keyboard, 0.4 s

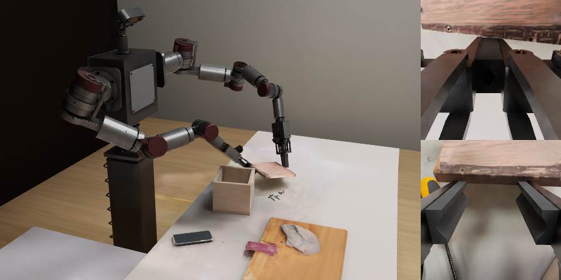R 176 827 1887, 64 69 35, 50 -2 -87, 45. L 346 843 1979, 10 89 -45, -51 43 74, 0. Camera 912, 0 34 94, 100 0 0

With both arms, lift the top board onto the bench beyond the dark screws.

R> d7 f14 w7 x1 L> d7 f18 w8 j1
